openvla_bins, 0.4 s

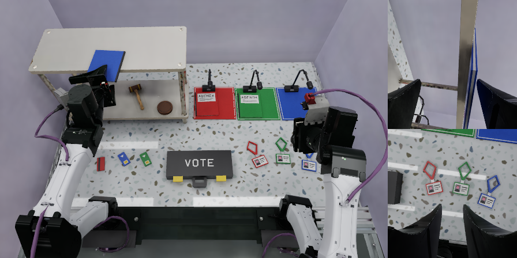R 323 28 805, -8 -31 95, 99 -13 4, 29. L -278 -164 834, -18 -75 63, -3 -64 -77, 81. Camera 964, -2 -49 -87

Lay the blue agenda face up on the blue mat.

128 128 128 128 128 128 87 129 128 128 128 128 129 236
